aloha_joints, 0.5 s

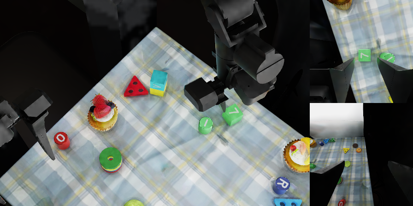R joints -1 71 74 -44 0 1, 355 -254 266, 75 -1 -66, -2 -100 -1, 86. L joints -13 119 96 -50 1 2, 452 141 64, 27 -8 -96, -26 -96 1, 45. Camera 634 -275 921, -31 32 -90, 72 69 0
[-0.232, 2.075, 1.670, -0.875, 0.015, 0.035, 0.53, -0.014, 1.238, 1.284, -0.772, -0.002, 0.012, 1.00]

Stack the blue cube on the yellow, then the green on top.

[-0.232, 2.153, 1.622, -0.748, 0.012, 0.046, 0.53, -0.014, 1.238, 1.284, -0.772, -0.002, 0.012, 1.00]
